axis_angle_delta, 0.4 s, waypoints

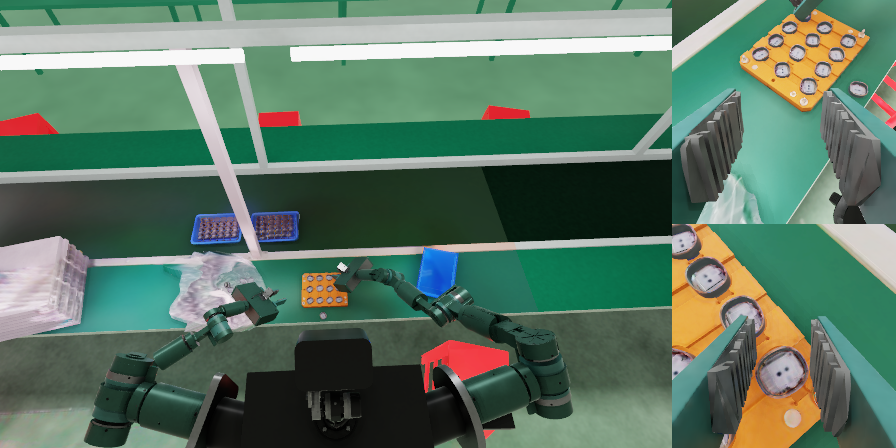R 568 -31 40, 42 50 -75, 77 -64 0, 28. L 426 193 157, 46 -57 -68, -78 -62 0, 40. Camera -137 1 1440, 56 -2 -82, -5 -100 -1

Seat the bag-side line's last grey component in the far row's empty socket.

right position: 0.0 0.2 -0.2; rotation: 0.40 -0.17 -0.90 0.2; gripper: 0.0
left position: 0.1 0.3 0.0; rotation: 0.30 0.57 -0.76 0.2; gripper: 3.9
